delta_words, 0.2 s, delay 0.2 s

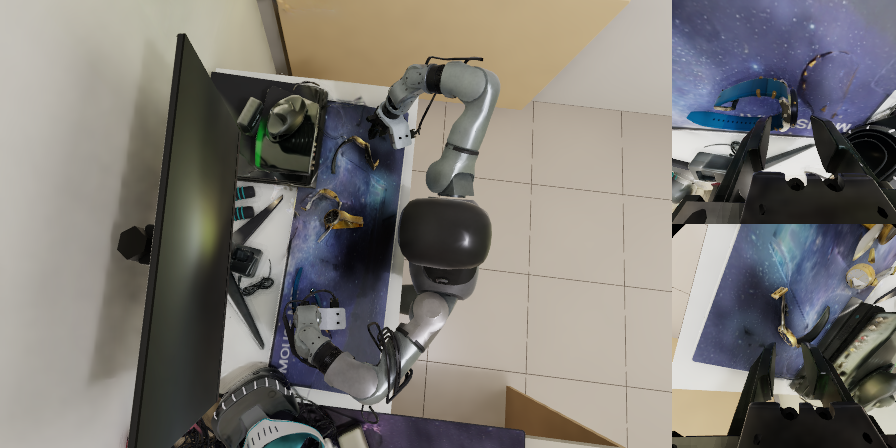R 104 953 420, -26 95 -17, -87 -31 -38, 27. L -76 999 -68, -7 99 -10, 4 -10 -99, 43. Camera 1058, 0 98 18, 100 0 0

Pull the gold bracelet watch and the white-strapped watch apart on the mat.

R right 0 open 1 L right 5 up 49 away 5 tipaway 1 tipright 1 open 1
